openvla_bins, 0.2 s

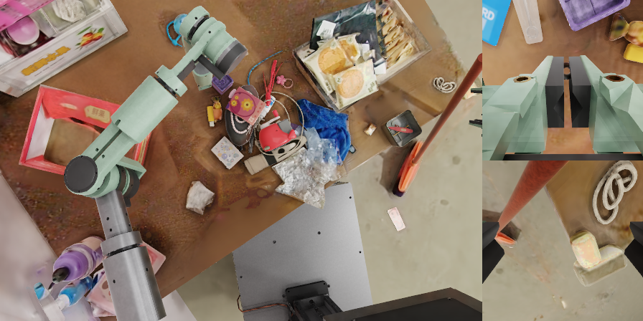R 648 -153 949, -13 -24 96, -13 -96 -26, 75. L -106 -215 885, -9 3 100, 33 94 0, 3. Camera 960, 9 -2 -100

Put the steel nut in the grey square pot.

128 128 128 128 128 128 255 165 119 119 141 133 132 0
